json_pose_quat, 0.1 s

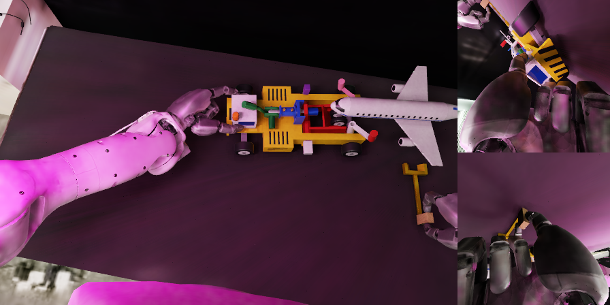R 376 -417 34, 1 -1 -100, -100 4 -1, 20, tips -46 -82 197, -44 -110 197, -26 -78 97, -6 -81 91, 13 -87 80. L 545 36 56, 11 -82 -57, 97 21 -11, 64, tips -57 63 195, -60 141 196, -28 80 95, -8 83 91, 11 89 80. Camera 220 2 802, 30 5 -95, 16 -99 0
{"right": {"position": [0.376, -0.417, 0.034], "rotation": [0.002, 0.694, -0.720, 0.007], "gripper": 0.020, "thumb": [-0.046, -0.082, 0.197], "index": [-0.044, -0.110, 0.197], "middle": [-0.026, -0.078, 0.097], "ring": [-0.006, -0.081, 0.091], "little": [0.013, -0.087, 0.080]}, "left": {"position": [0.545, 0.036, 0.056], "rotation": [0.328, 0.534, 0.706, -0.329], "gripper": 0.064, "thumb": [-0.057, 0.063, 0.195], "index": [-0.060, 0.141, 0.196], "middle": [-0.028, 0.080, 0.095], "ring": [-0.008, 0.083, 0.091], "little": [0.011, 0.089, 0.080]}}

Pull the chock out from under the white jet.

{"right": {"position": [0.376, -0.418, 0.034], "rotation": [0.004, 0.693, -0.721, 0.005], "gripper": 0.044}, "left": {"rotation": [0.328, 0.534, 0.706, -0.330], "gripper": 0.021, "thumb": [-0.057, 0.062, 0.196], "ring": [-0.009, 0.083, 0.091]}}
